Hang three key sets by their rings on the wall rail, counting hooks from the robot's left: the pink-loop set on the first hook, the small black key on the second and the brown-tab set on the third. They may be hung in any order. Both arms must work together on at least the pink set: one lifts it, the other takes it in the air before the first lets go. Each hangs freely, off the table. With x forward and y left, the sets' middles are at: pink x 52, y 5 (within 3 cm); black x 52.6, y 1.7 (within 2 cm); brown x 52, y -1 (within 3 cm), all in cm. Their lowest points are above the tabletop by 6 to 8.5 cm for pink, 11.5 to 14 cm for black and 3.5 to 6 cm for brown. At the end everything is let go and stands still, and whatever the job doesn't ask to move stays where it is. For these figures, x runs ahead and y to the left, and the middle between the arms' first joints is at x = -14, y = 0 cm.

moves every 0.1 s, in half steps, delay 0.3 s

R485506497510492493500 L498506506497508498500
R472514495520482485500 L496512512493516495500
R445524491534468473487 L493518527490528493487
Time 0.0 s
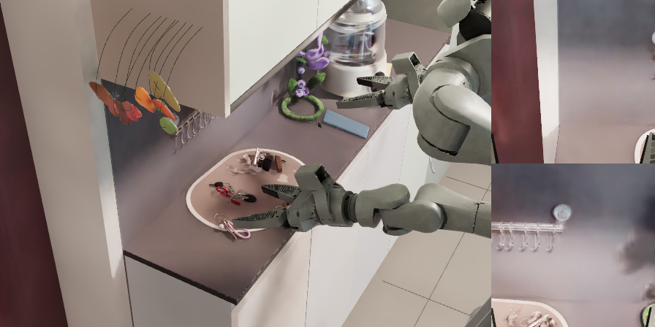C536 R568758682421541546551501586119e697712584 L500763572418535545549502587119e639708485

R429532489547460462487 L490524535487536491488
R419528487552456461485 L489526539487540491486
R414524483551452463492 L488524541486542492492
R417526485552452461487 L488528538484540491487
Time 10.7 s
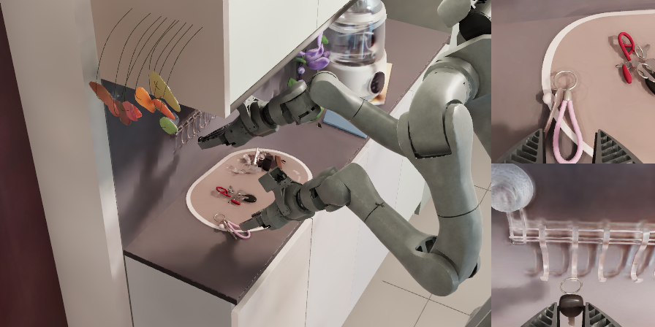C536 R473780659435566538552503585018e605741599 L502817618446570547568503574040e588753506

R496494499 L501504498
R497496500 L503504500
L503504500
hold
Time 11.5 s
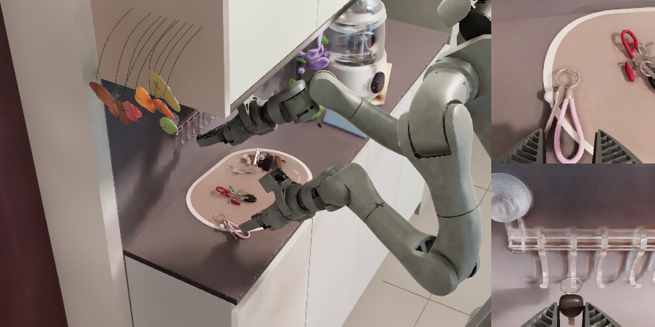C536 R472779659434566537552504585018e605741600 L502818618446570546567504574040e588753507

R491518509
R489520509
R487518508e496516537
R490512503500498500500e498518540
R494504515
R489504505
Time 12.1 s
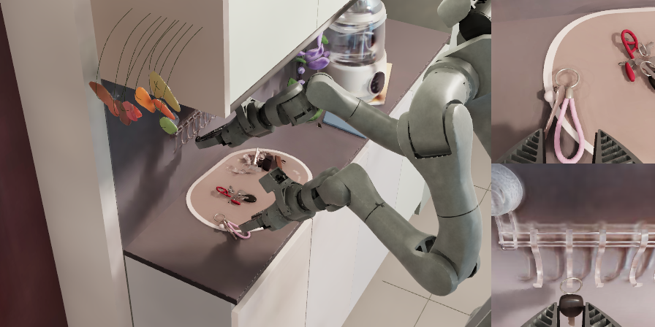C536 R470783659434566536552505585018e604742602 L502818618446570546567504574040e588753507

R490508500
R491510499502498504500e512518531
R493510500504498505500e519524535
R499508509505500503500
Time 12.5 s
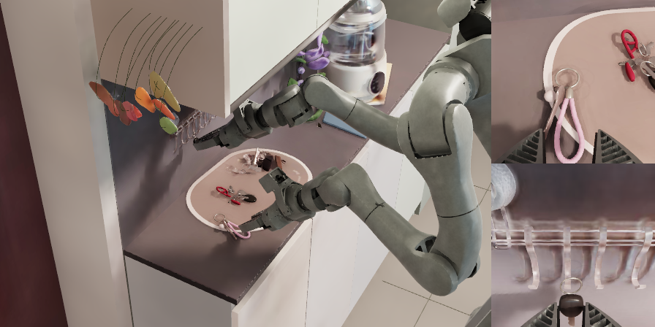C536 R469785661435566537552504585018e604744607 L502818618446570546567504574040e588753507

R498508503503500502500
R495510497502500504500
R499510494e513512519
R500508493e509510519
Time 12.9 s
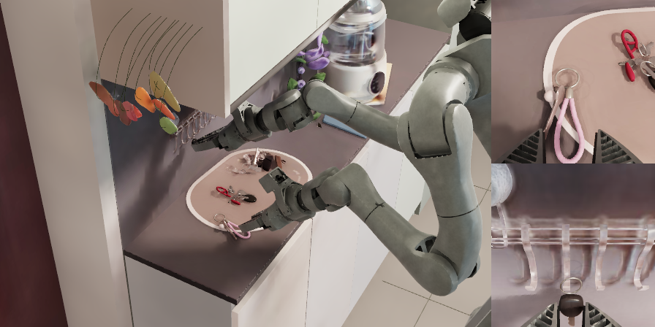C536 R468786663433563538552504585018e606747611 L502818618446570546567504574040e588753507

hold
R497498498
R499500494
R499500494
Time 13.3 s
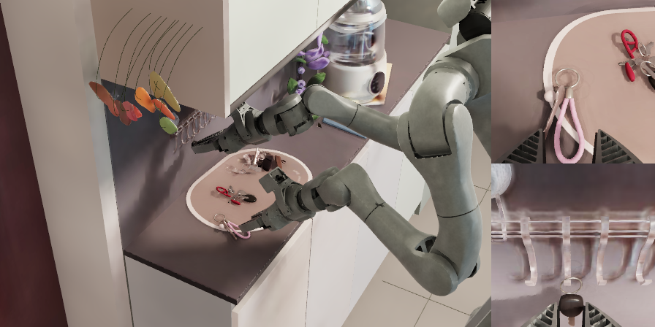C536 R468787662432563539552504585018e607748613 L502818618446570546567504574040e588753507

R498500496
hold
hold
hold
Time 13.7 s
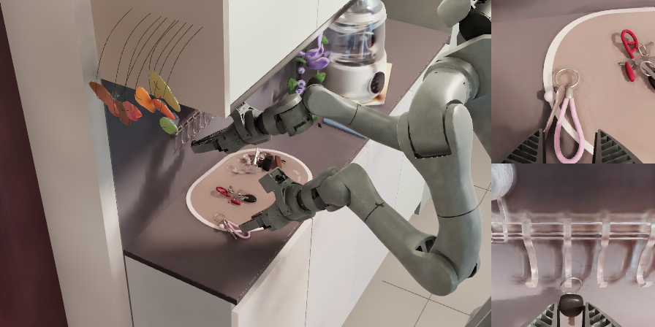C536 R468787662432562539552504585018e607748613 L502818618446570546567504574040e588753507

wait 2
L497504500
L495506504
L494508505503498500500
L491506506
L492506504
L493508503
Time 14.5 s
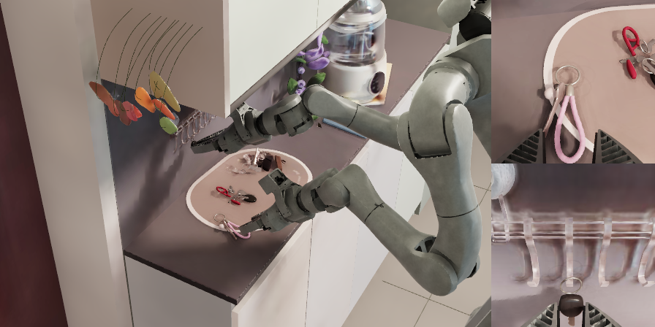C536 R468787662432562538552504585018e607748613 L502819618445570546567503574040e588753507

L491506506
L491506506
L491504506
L491506506500498500500
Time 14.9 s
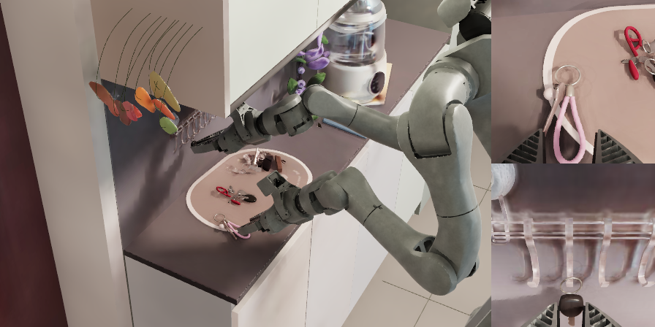C536 R468787662432562538552504585018e607748613 L501821619445570546567503574040e588753508

L491506506
L491504506
L491504506
L492504504
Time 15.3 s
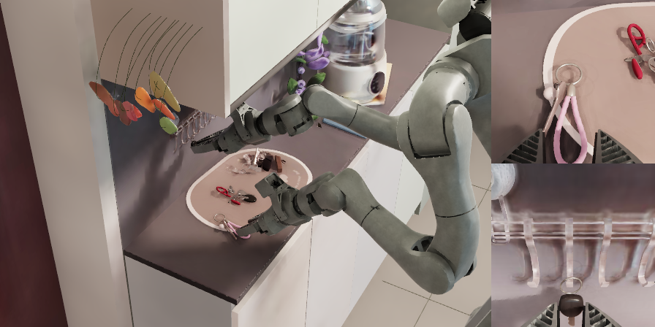C536 R468787662432562538552504585018e607748613 L500823620445570546566502575040e587754509

L490504503
L490504503
L491504506
L492502504
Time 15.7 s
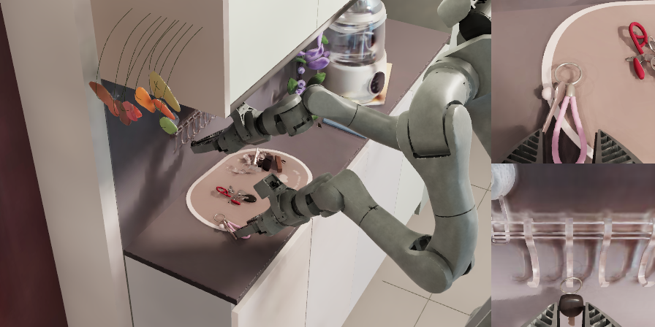C536 R468787662432562538552504585018e607748613 L499824620445570546566503575040e586754509

L495502504
L494502501
L494502501
L496502499
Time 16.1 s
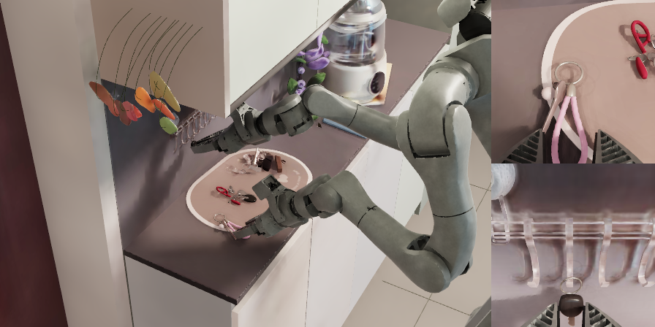C536 R468787662432562538552504585018e607748613 L498826621445570546566502575040e586754510

L500500500
hold
hold
hold
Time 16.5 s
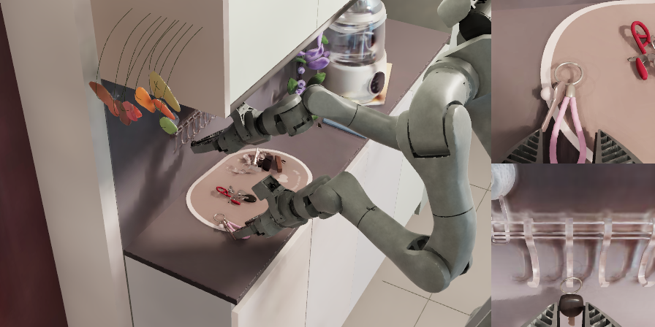C536 R468787662432562538552504585018e607748613 L498826621445570546566502575040e586754510

L500500500500500500495
L498500499500500500495
L498500499500500500494
L498500499500500500494
L497500498500500500494
L497500498500500500494
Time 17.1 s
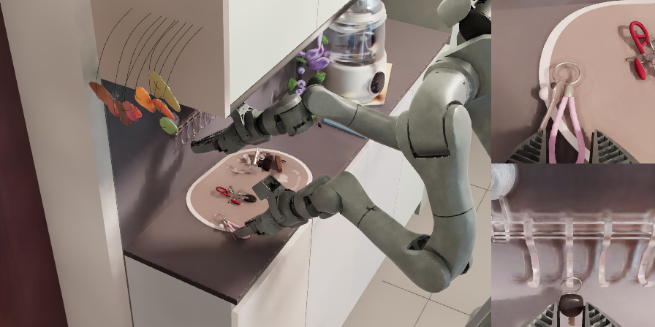C536 R468787662432562538552504585018e607748613 L499826622445570546566502575033e586754510

L498500499500500500494
L500500500500500500495
L500500500500500500495
L500500500500500500507
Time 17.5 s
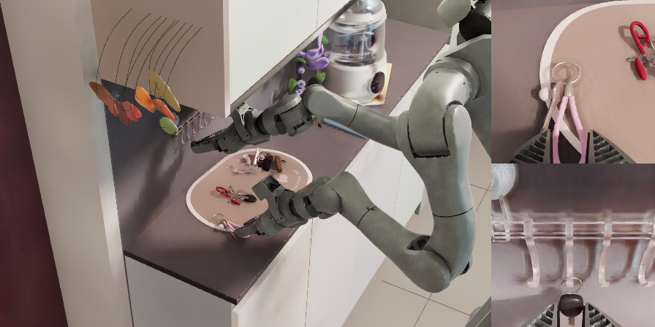C536 R468787662432562538552504585018e607748613 L498826621445570546566502575028e586754510

hold
hold
hold
R500500500500500500514
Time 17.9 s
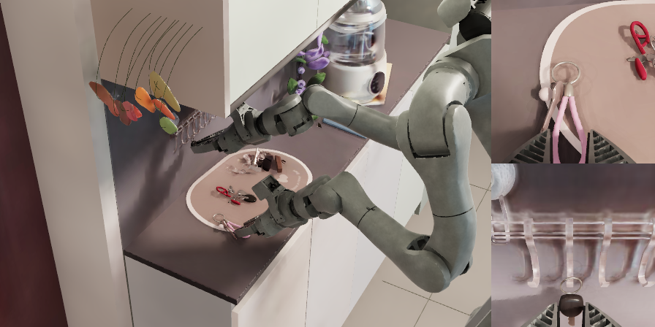C536 R468787662432562538552504585018e607748613 L498826621445570546566502575028e586754510

R500500500500500500513
R500500500500500500508
hold
hold
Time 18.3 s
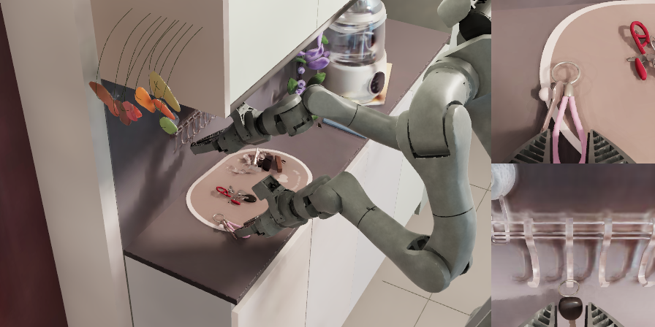C536 R468787662432562538552504585028e607748613 L498826621445570546566502575028e586754510

hold
hold
hold
hold
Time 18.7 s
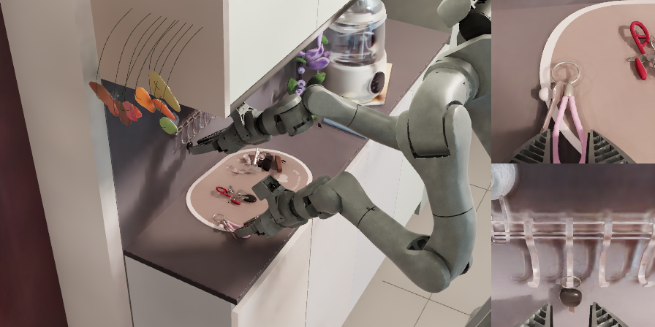C536 R468787662432562538552504585029e607748613 L498826621445570546566502575028e586754510

hold
R512490494
R522482486
R547476479494500501500 L500484500499504504500
R565472475490502503500 L500468500500510510500
R582482487475508507507 L497452510498522523500
R593494497460512511507e565512470 L492444519498530533500
